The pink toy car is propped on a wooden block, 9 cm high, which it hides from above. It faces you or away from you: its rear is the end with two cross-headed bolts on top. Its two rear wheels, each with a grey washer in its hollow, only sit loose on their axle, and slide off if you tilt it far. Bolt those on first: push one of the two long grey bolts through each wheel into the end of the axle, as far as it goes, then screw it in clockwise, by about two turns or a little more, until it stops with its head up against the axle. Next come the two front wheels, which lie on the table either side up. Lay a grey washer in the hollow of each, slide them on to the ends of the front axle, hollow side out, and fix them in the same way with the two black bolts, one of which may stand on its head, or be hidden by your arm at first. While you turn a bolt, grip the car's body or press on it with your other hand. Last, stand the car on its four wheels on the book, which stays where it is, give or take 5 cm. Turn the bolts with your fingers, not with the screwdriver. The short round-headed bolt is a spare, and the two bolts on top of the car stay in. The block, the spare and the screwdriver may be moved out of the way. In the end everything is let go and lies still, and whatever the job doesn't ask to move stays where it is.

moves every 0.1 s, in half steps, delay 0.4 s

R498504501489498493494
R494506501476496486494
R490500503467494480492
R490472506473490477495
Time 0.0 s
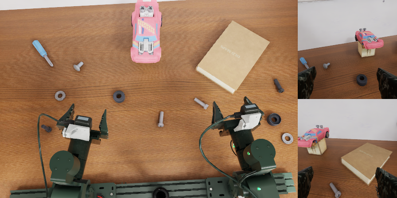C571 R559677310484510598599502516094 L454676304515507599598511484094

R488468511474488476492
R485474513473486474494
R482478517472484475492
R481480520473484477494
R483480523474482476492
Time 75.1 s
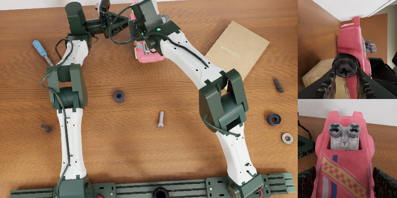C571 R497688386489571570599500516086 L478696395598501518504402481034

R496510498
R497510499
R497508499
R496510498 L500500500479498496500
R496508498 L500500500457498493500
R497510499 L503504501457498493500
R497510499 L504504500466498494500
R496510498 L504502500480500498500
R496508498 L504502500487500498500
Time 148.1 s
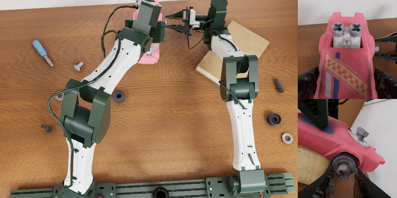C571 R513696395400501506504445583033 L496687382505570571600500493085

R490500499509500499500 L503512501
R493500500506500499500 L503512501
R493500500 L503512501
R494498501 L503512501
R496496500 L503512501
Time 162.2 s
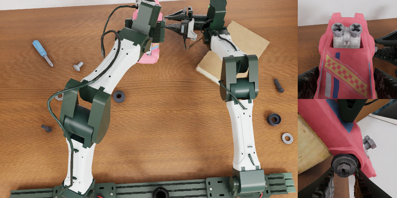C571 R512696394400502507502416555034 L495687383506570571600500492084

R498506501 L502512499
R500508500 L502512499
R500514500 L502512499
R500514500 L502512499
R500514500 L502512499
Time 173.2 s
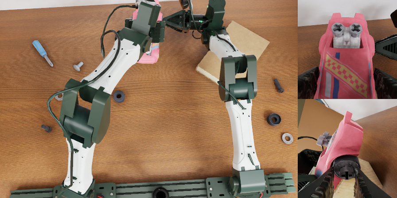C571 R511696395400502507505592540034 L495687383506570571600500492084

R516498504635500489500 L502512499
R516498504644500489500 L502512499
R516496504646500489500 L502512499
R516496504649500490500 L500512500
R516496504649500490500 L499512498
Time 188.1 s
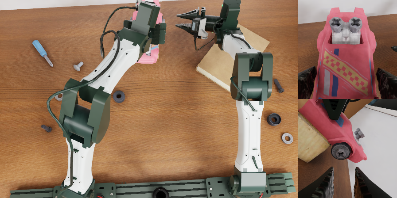C571 R523692393402505517507423563034 L495689381507572569599500490093

R490486443492504493500 L500442507512496493500
R494488441494504494500 L500428507515496494500
R495496431490504494500 L501416506518496492500
R493498416484504493500 L500404504520496491500
R493494440492502493500 L499402505520496491500
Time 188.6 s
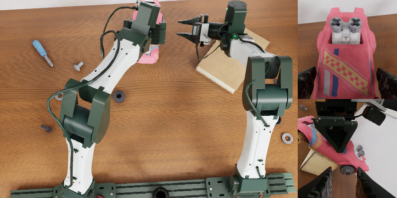C571 R522682377403511521508432573039 L495689381507572569599500490093

R492496438494500494505 L497384506524496489500
R494504430492500493505 L497368506527494487500
R494512413487500494500 L497352506530494485500
R494504441494500494500 L500352512532494484500
R492500470 L500354516533494485500
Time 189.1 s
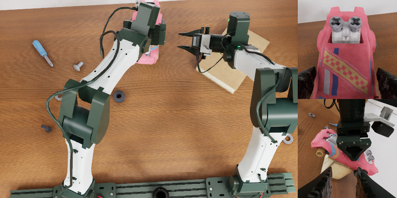C571 R522680363404517523508439579041 L495689380507573569599501489093

R494504485 L501358518532494484500
R484512461490500494500 L502354515534494483500
R484510461491498496500 L503352517534492483500
R487502473 L503354517534492483500
R494502490 L502356520534492483500
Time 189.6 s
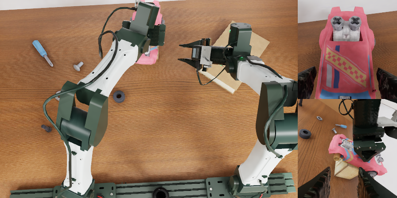C571 R522681353405522523507443582043 L495687379507573568599501488093

R495506491 L502358520534492483500
R495506491 L500358521534492483500
R495504491 L502358520532492484500
R486508464490500494500 L501358518532492484500
R478510441482502489500 L499374514529494486500
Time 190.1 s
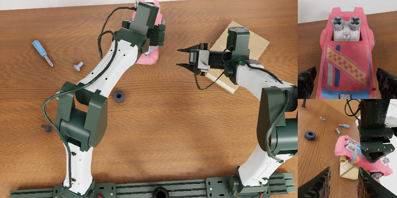C571 R521682349406524523506446584043 L494686379507573568599501488093

R461510432476504482505 L476402502520498491500
R450510441473506477505 L453428495513504495500
R464510465479506480500 L459450493507504496500
R473512477480510481500 L443476485502510499500
R476514479479512480500 L439502475495516503500
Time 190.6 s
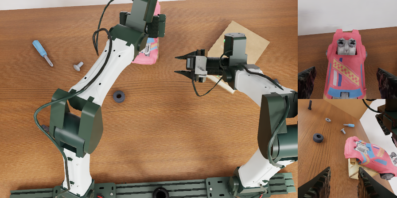C571 R518684342407530520504453588044 L495672380509565576599498490093

R467512471477510476500 L428514468491520505500
R477506483484508484500 L451502480497516502500
R480502486487510482500 L456500472498518501500
R482498480488510479500 L453504462497520502500
R471492470487510477500 L444510456496524500500
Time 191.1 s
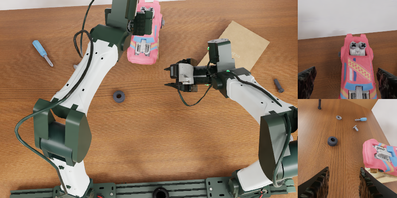C571 R509686330413547514498469595047 L481667377512564576599497487093

R481486490494510485500 L458500471498518501500
R484486493494510482506 L462502466500520500488
R484488488492510479506 L461508456499522498488
R476482479493510476500 L452512445498526497494
R482478497500510484500 L463500464501520497500
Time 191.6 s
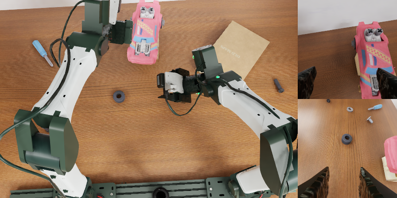C571 R505689322420559509496480598047 L469670372515567572598498482093

R479478512502510483500 L470500460502522496489
R473480518497510479500 L469506446502522496489
R463482517495508475500 L462512434501526495495
R472492523496508481500 L472502456502520496500
R465504539498508480505 L480502454506522494489
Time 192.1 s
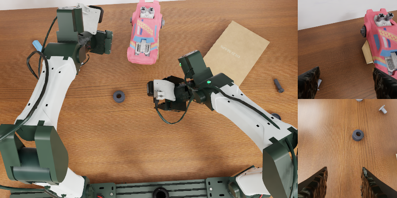C571 R502690314431572506496489599052 L458673364520569569597498474080

R454508552496508477505 L480510438506524494489
R438508561495506475500 L472514424505524493494
R456506551499506482500 L483502450508520493500
R454514548501504481500 L491502448511522491489
R450520545498504476500 L493508435511524491489
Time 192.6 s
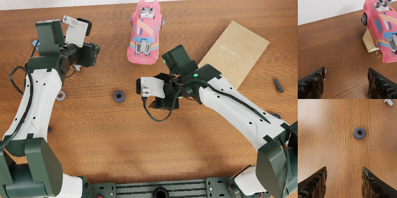C571 R497688315442582503497493600055 L450675354528570566594496466064

R434528550498502473500 L482512420513524490495
R451526540501504481500 L494500446514520492500
R455530535502504480500 L502500443516522491489
R454534531500502477500 L505504433519522489489
R440546532500500472500 L499508418521522488495
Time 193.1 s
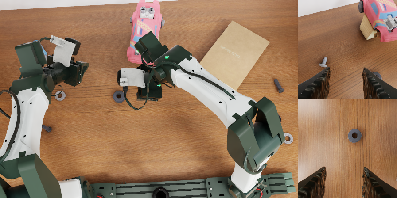C571 R486690322459591498495499600056 L441679340535567566590493458051

R457542525502502480500 L506500443519520489500
R469540522504502484506 L513498446523520491500
R476530518505504485506 L518500443524518489500
R473530518504502486500 L516500440525516490500
R475534512504502486500 L515496450525516490500
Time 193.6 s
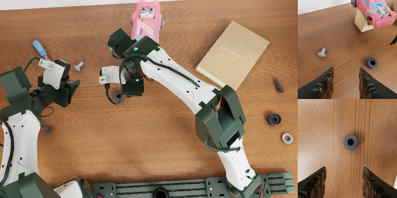C571 R476697326473596496493502600056 L438681327543559568587493451041

R479532512503502489500 L515494461523514491500
R487524514503502494500 L516496468520512491500
R492518514 L518494471518510492500
R494514513 L516494475517510493500
R493514511 L515494478515508494500
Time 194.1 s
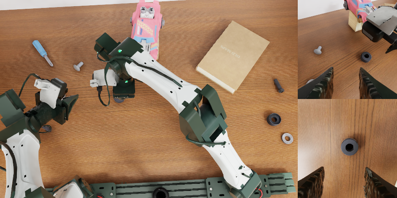C571 R473700326482598498492501600061 L438683316548550572585496447041

R493516511 L514496480515508494500
R493516511 L515496478513508495500
R495516507 L511496480513508495500
R496508505 L513496486510506494500
L513496490508506493500
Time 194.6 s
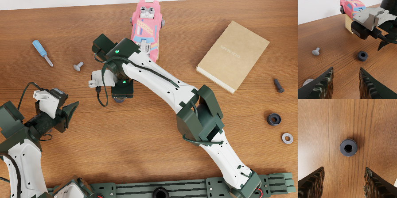C571 R473701327483599499493500600061 L439683312550544574583498445041

L512496493505506493500
L509496495506504494500
L509496495506504494500
L509498495503504494500
L507496496504504495500
